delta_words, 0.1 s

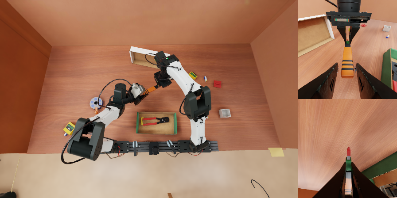R 66 791 342, -16 98 -8, 52 1 -85, 11. L -27 775 288, 78 43 46, 51 1 -86, 42. Camera 878, 0 95 30, 100 0 0

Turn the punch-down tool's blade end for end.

R right 0 close 11 L right 0 tipaway 0 close 2
